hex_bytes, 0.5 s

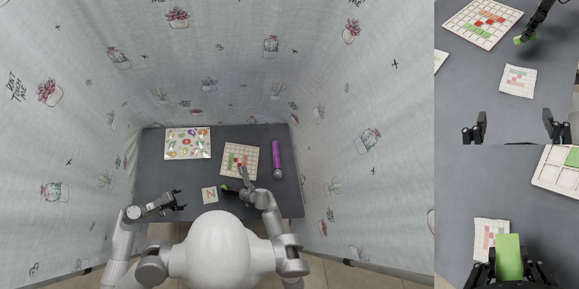R 34 1213 219, -63 72 31, 78 57 25, 28. L -195 1126 157, 73 58 36, 45 0 -89, 71. Camera 1294, -1 93 37, 100 1 0

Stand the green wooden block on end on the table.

80C8B67877BA80EC71FFF800800800800800800000
